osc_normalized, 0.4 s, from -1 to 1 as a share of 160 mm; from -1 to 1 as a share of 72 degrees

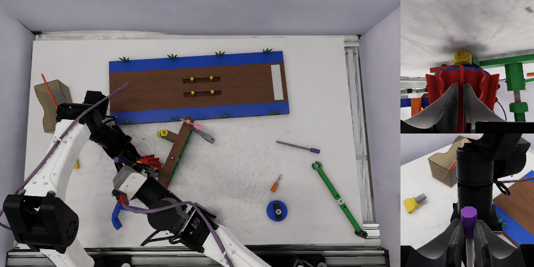R 322 182 223, 62 78 -8, 78 -62 5, 12. L 342 184 51, -29 -41 -87, 75 -66 7, 3. Camera 310 -6 841, 13 -1 -99, 0 -100 1

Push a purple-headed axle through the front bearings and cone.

[-0.003, -0.005, 0.000, 0.012, -0.008, 0.001, 1.00, 0.000, 0.000, 0.000, 0.000, 0.000, 0.000, 1.00]
